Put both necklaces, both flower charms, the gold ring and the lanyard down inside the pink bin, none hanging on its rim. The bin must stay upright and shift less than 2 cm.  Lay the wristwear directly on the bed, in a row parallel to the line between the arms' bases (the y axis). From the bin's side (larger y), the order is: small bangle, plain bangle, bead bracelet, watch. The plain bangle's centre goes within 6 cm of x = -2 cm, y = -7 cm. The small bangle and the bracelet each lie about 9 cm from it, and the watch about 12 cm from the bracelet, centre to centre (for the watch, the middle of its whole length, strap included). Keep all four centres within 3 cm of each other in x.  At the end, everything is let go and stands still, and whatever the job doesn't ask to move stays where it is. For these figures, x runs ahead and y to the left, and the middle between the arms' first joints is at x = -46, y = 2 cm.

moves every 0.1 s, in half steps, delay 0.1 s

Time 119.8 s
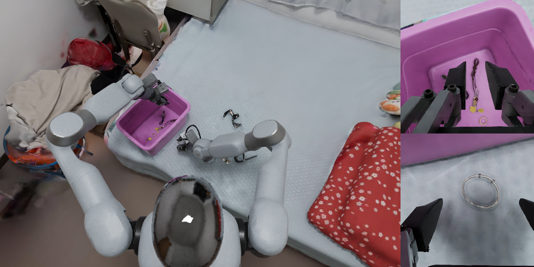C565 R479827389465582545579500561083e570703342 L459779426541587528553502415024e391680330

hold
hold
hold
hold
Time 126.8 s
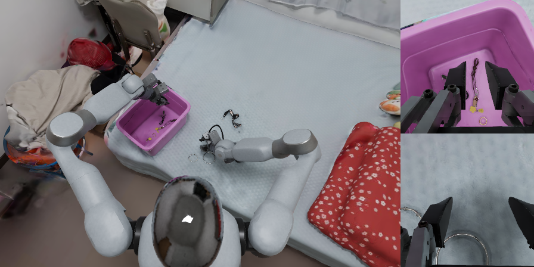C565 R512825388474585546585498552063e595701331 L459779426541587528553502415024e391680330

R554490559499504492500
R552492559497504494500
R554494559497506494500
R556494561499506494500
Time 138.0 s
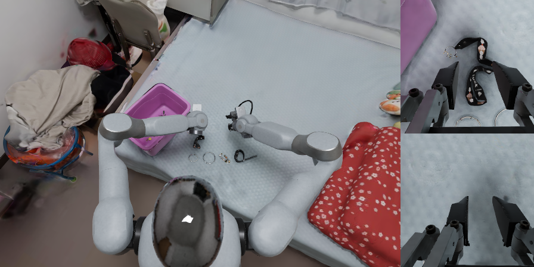C565 R549811407492591542598498522028e608692322 L498809401501594535600500497040e422701344

R504496499 L505536507
R506496499 L507544495498498500500e509552494
L502530498e502546491
Re493484507 L504524499
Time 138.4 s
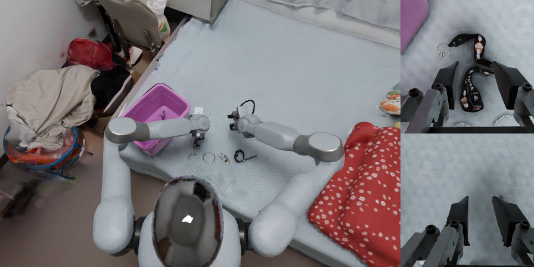C565 R551810407492591542598498522028e608691321 L500816401500594534600500498040e425708343

Re491482508 L501520504
R496498501 L502520502
L502518500
L500516502e500528492
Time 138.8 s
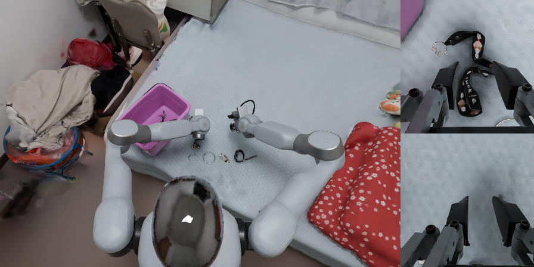C565 R551810406492591542597498522028e608689322 L500819402501594534600500499040e426712343

L502518500e500532492
L500520498
L496514503
Re493488507 L500506502
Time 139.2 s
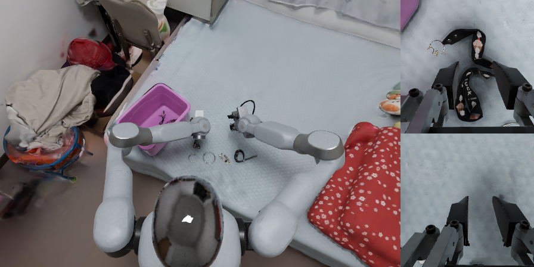C565 R551810406492591542597498522028e608689322 L501822402500594534600500499040e426716342

Re493488507
hold
hold
hold
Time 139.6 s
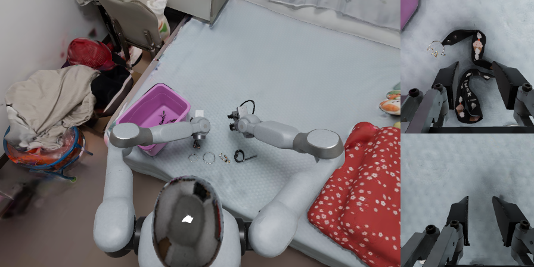C565 R551810406492591542597498522028e607688323 L501823402500594534600500499040e427716342

hold
hold
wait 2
L505514503
L510528508
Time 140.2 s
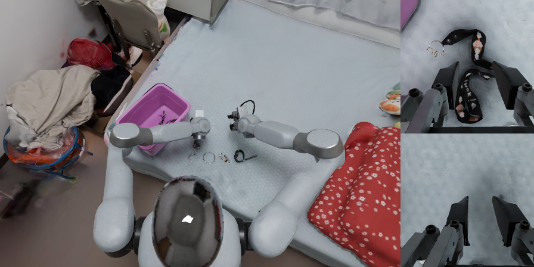C565 R551810406492591542597498522028e607688323 L501823402501594534600500499040e427717342

L506536509
L496532513e512534490
L492526512e506534489
L497522507
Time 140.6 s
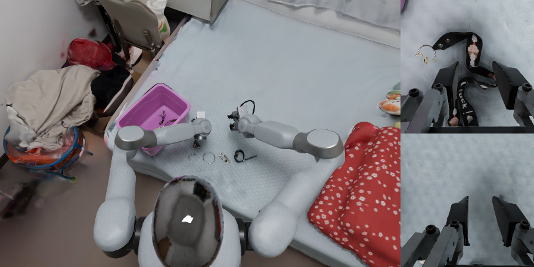C565 R551810406492591542597498522028e607688323 L502830404500594534600500498040e430721341

L500516508
L500514508
L497514507
L497514505
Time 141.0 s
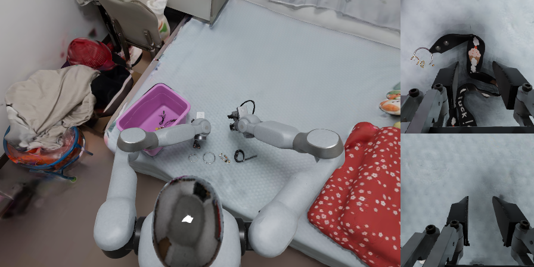C565 R551810406492591542597498522028e607688323 L502833405501594534600500499040e432724340

L499514504e502522491
L496510503e500520492
L500504498
hold
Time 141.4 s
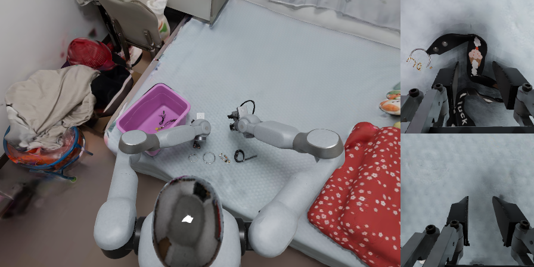C565 R551810406492591542597498522028e607688323 L502835406501594534600500499040e433727339

hold
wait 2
L498498502502498500460
L498500500500498500460
L500500500500500500471
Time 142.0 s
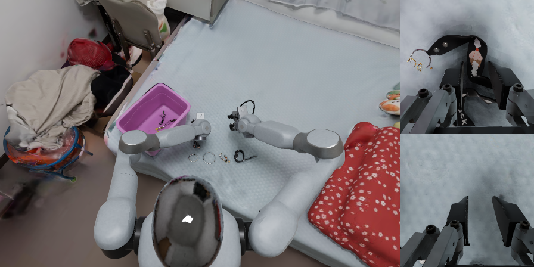C565 R551810406492591542597498522028e607688323 L502835406500594534600500500023e433727339

L498500500500500500484
L498500500500500500485
L498500500500500500485
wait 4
L500482500
L500462498
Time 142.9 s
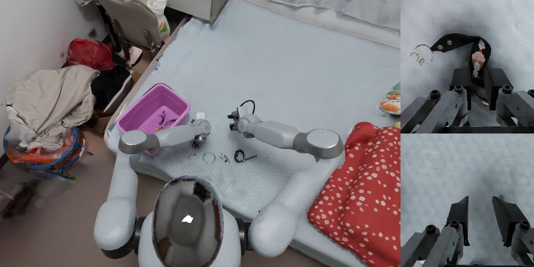C565 R551810406492591542597498522028e607688323 L502835406500594534600500500016e432727339

L507430493
L512408486
L514390479502506498490e460480502
L513384473502508498490e457480500
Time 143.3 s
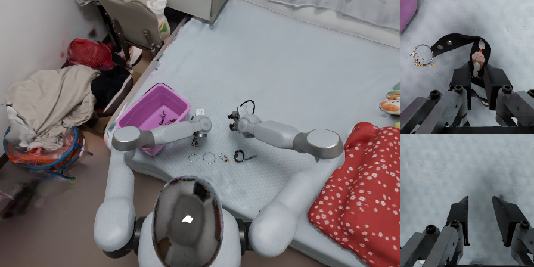C565 R551810406492591542597498522028e607688323 L501820404499594534600501500016e427721340

L510384468500510498490
L508380468500512498490
L488378480502510498490
L475382486502510500490
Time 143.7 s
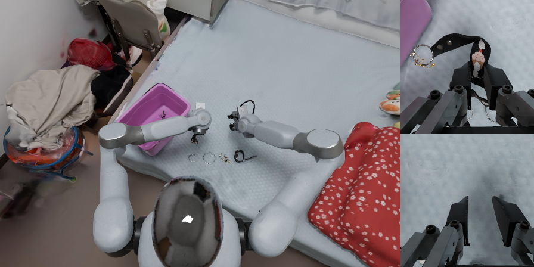C565 R551810406492591542597498522028e607688323 L501797398502594533600500494016e417713340

L448398506502512500490
L431412521502512498490e430418485
L422444531500508500490e438424483
L435466533502508502490
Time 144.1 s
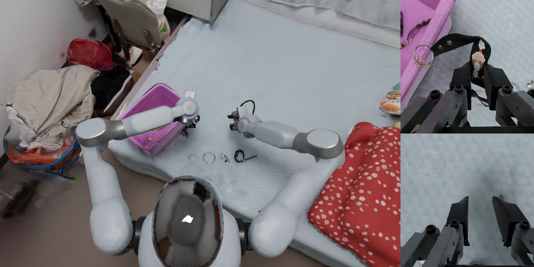C565 R551810406492591542597498522028e607688323 L489778400505594533599499486016e405701338

L438490528500506500490
L433496531500504500490
L435502533500504502490e468468484
L439508532500506502490e475464484
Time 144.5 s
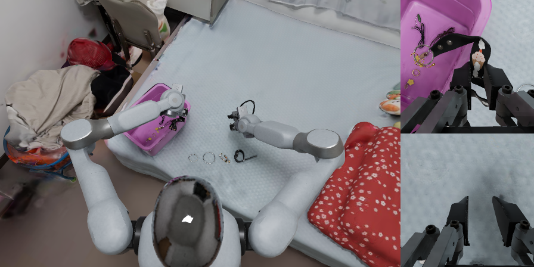C565 R551810406492591542597498522028e607688323 L476776405507594532598499481016e396696334

L435514533500506502490
L433522531500504500490
L438532526500504500490
L438532526500504502490e495456495
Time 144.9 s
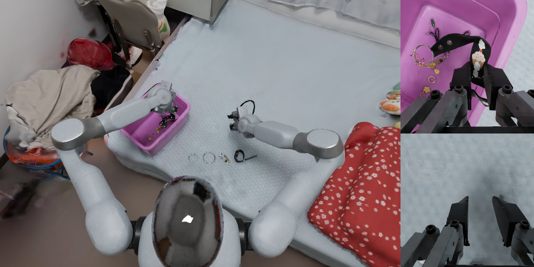C565 R551810406492591542597498522028e607688323 L464780411509594532597499476015e391690331

L443542519500504502490e497474496
L443544521500504502490
L450552514
L453558509498502502490
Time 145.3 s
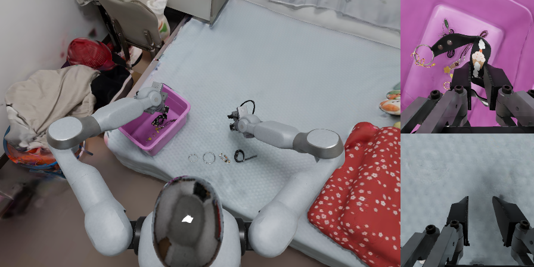C565 R551810406492591542597498522028e607688323 L453788415510594532596499473015e390686330

L458564504498504500490e505500503
L460564504e509494506
L458560506501502504490
L470560504500504502490
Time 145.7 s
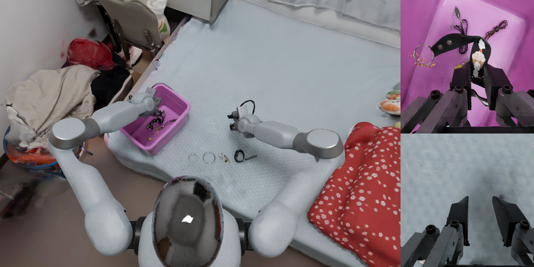C565 R551810406492591542597498522028e607688323 L445801416510594531596499471015e390688330

L475568497
L473570497e516514511
L477568498e521512514
L479560498
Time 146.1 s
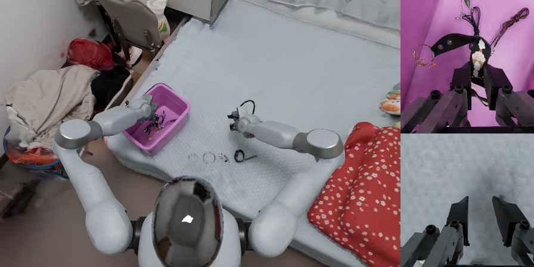C565 R551810406492591542597498522028e607688323 L439814416511594531595499469015e391692331

L486540501
L492536500
L496532501
L495532497e518504511
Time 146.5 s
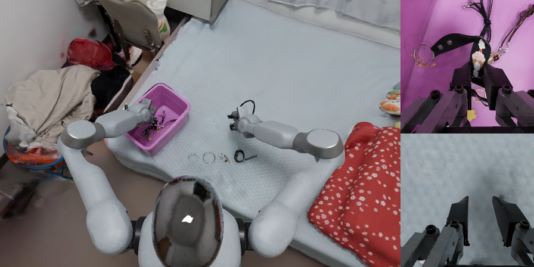C565 R551810406492591542597498522028e607688323 L436823416511595531595499469015e393695332

L498526498e519498513
L498516502
L499510504
L500516500
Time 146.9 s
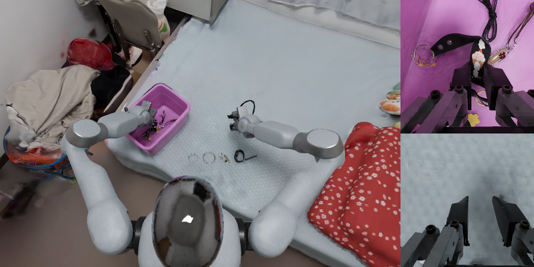C565 R551810406492591542597498522028e607688323 L435827415510595531595500470015e396697334

L502518500
L502516500
L502512500e516496509
L502508502e514494510
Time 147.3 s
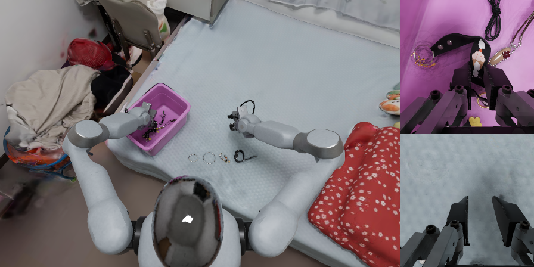C565 R551810406492591542597498522028e607688323 L435831415510595531595499470015e396698334

L503500504
L501496506
L503496506
L503496506
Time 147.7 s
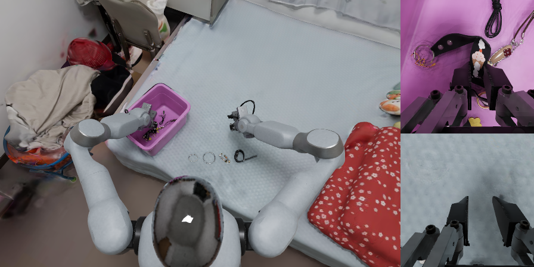C565 R551810406492591542597498522028e607688323 L435832415510595530595499470015e398698335

L503498504
L502498502
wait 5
L502500500500500500514
L500500500500500500514
L500500500500500500512
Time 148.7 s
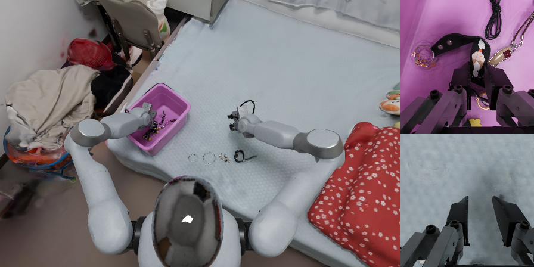C565 R551810406492591542597498522028e607688323 L435831415510595531595500469020e398697335

hold
hold
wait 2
L500480500
L500460500
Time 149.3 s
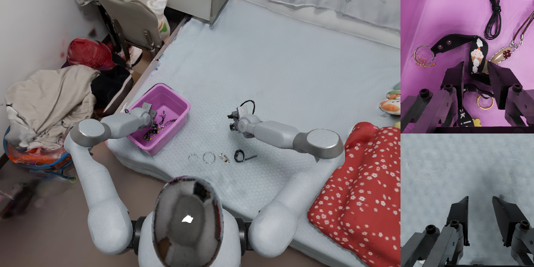C565 R551810406492591542597498522028e607688323 L435831415510595531595500469028e398696335

L498430502
L498412500
L502392500
L502384498
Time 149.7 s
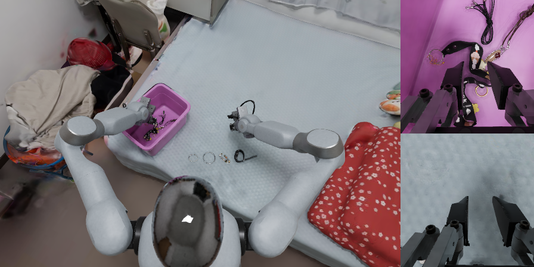C565 R551810406492591542597498522028e607688323 L435816415510595531595500469028e394687332

L504382497
L504382499
L502382498
L500380500e494422471
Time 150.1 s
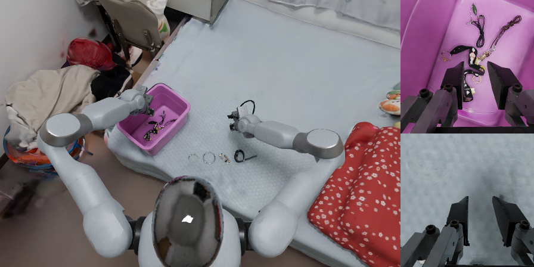C565 R551810406492591542597498522028e607688323 L435791415510595531595500469028e389674327

L500430500e501448484
L498480500
L498510490
L499506494
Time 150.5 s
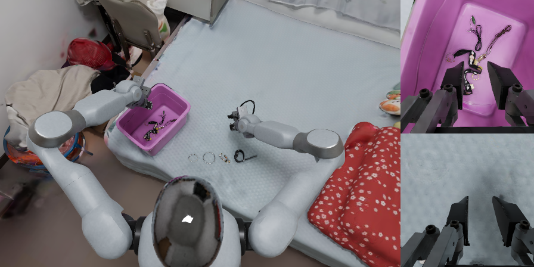C565 R551810406492591542597498522028e607688323 L435778416510594532595500469028e388665324

L499504496
L499504496
hold
hold
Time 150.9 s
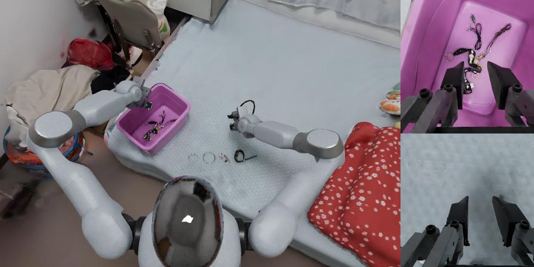C565 R551810406492591542597498522028e607688323 L435779415510595531595500469028e388665324

hold
hold
hold
hold
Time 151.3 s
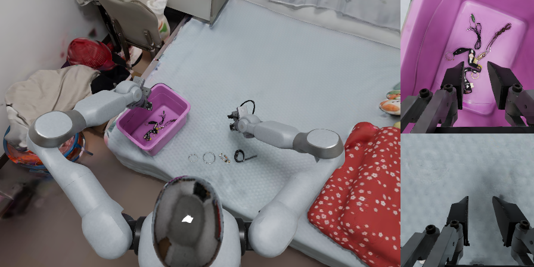C565 R551810406492591542597498522028e607688323 L435779415510595531595500469028e388665324

hold
hold
hold
hold
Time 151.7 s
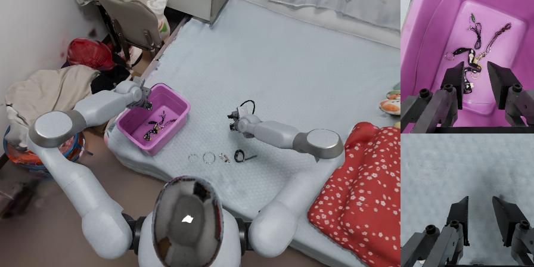C565 R551810406492591542597498522028e607688323 L435779415510595531595500469028e388665324

hold
hold
hold
hold
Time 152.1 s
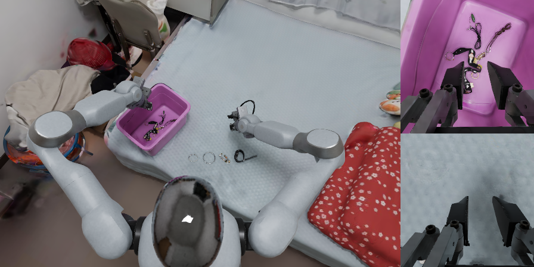C565 R551810406492591542597498522028e607688323 L435779415510595531595500469028e388665324

done
